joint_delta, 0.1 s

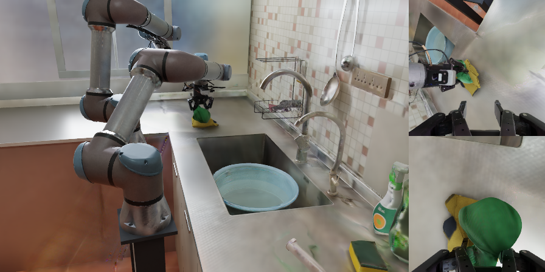R joints 143 -33 46 -106 -88 -38, 396 489 49, 1 7 -100, -100 -3 -2, 50. L joints 143 -76 95 -94 -123 26, 321 680 213, 32 -50 -81, -43 68 -59, 51. Camera -75 -1131 621, 27 88 -38, 96 -29 0

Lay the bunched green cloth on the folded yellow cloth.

R502502498502496501459 L500500500500500500501
